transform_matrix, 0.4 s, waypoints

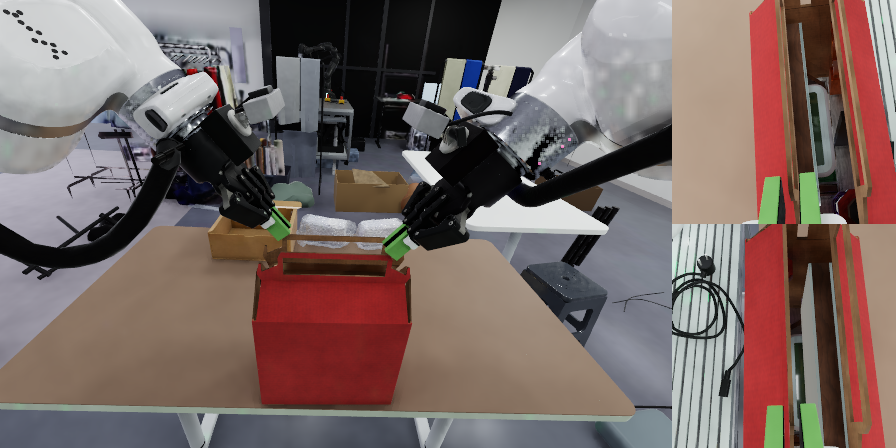R 312 -80 317, -1 62 -78, 100 2 1, 11. L 351 87 314, 2 -62 -78, -100 -2 -1, 13. Camera -19 17 532, 87 -3 -49, -1 -100 6
right matrix: -0.017 1.000 -0.005 0.312 0.782 0.017 0.623 -0.080 0.623 0.006 -0.782 0.317; gripper: 0.011
left matrix: 0.014 -1.000 0.021 0.351 -0.784 -0.024 -0.620 0.087 0.620 -0.007 -0.785 0.314; gripper: 0.013

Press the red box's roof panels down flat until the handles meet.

right matrix: -0.012 1.000 -0.012 0.329 0.609 0.016 0.793 -0.152 0.793 0.002 -0.609 0.296; gripper: 0.012
left matrix: 0.017 -1.000 0.011 0.339 -0.894 -0.020 -0.447 0.046 0.448 -0.002 -0.894 0.325; gripper: 0.046
